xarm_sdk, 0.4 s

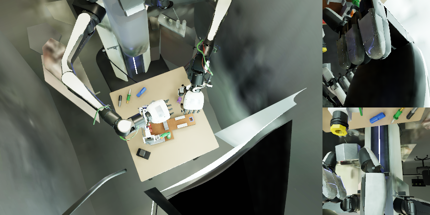R 408 -23 191, -83 15 -53, -13 -99 -8, 37, tips 43 104 67, 46 42 73, 22 75 5, 35 74 -9, 46 75 -28. L 408 116 124, -39 -69 -61, 92 -28 -27, 33, tips 38 -103 73, 39 -44 75, 22 -73 14, 36 -74 -2, 51 -73 -16. Camera 766 -135 1452, -26 10 -96, 37 93 0
right.set_servo_cartesian([407.7, -23.1, 191.2, -171.4, 57.6, -0.3])
right.set_gripper_position(333)
right.move_thumb(42.9, 104.5, 66.6)
right.move_index(45.8, 42.3, 72.8)
right.move_middle(21.8, 74.6, 5.2)
right.move_ring(35.1, 74.4, -8.8)
right.move_little(46.2, 74.6, -28.1)
left.set_servo_cartesian([408.2, 116.0, 124.2, -156.4, 47.9, 91.1])
left.set_gripper_position(300)
left.move_thumb(38.4, -103.4, 73.1)
left.move_index(39.3, -44.4, 74.6)
left.move_middle(22.0, -73.2, 13.8)
left.move_ring(35.5, -74.0, -1.8)
left.move_little(50.5, -73.1, -16.0)

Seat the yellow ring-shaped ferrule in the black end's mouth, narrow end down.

right.set_servo_cartesian([417.3, -7.1, 185.3, -176.5, 66.5, -3.5])
right.set_gripper_position(195)
right.move_thumb(42.8, 105.2, 66.7)
right.move_index(45.8, 41.8, 73.0)
left.set_servo_cartesian([410.1, 115.3, 126.2, -157.2, 48.0, 90.5])
left.set_gripper_position(355)
left.move_thumb(38.4, -103.3, 73.1)
left.move_index(39.3, -44.8, 74.5)
